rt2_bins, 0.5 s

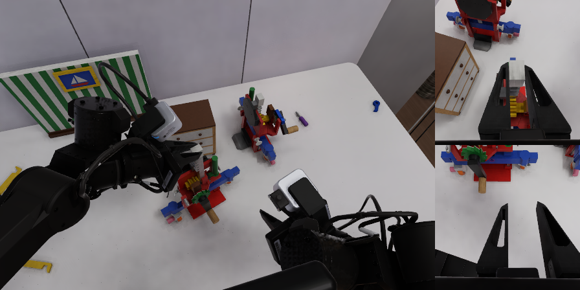R 187 -104 198, 72 23 -65, 31 -95 0, 26. L 316 -1 227, 26 -82 -51, -95 -31 1, 14. Camera 58 25 663, 51 -13 -85, -26 -97 0

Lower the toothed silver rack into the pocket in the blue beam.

0 128 128 128 128 128 128 183 128 128 118 128 128 128 255
